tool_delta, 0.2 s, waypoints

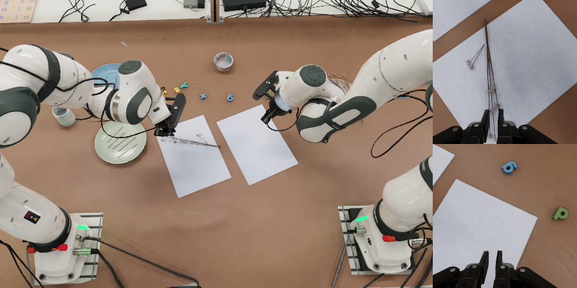R 179 1052 634, -22 95 22, 65 -2 76, 15. L -174 1072 580, 23 97 -8, -27 -2 -96, 15. Camera 1154, -1 90 44, 100 1 0

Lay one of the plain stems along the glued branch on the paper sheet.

R473574478492505526501 L455532479501488470499
